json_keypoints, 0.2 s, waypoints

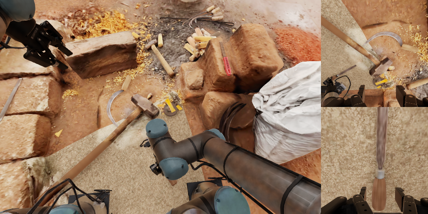R 144 -90 72, -37 -19 -91, 45 -89 0, 54. L 478 250 449, -4 -46 -89, 100 -8 0, 56. Camera 87 4 844, 45 -11 -89, -10 -99 7
{"right": {"points": [188.3, -67.3, 181.8, 127.6, -56.9, 72.5, 161.0, -122.6, 72.5]}, "left": {"points": [482.2, 305.0, 555.1, 515.6, 246.6, 448.7, 439.6, 252.5, 448.9]}}

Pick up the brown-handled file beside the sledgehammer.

{"right": {"points": [182.1, -70.1, 167.0, 121.8, -59.9, 57.4, 155.1, -125.6, 57.7]}, "left": {"points": [482.3, 305.0, 555.6, 516.4, 246.3, 449.5, 439.9, 251.6, 449.7]}}
